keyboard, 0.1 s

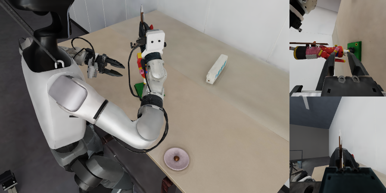R -6 304 649, -25 -50 83, 96 -1 29, 7. L -91 493 665, 94 27 -21, -29 95 -8, 31. Camera 624, 0 69 73, 100 0 0

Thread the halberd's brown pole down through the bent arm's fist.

R> x7 L> x1
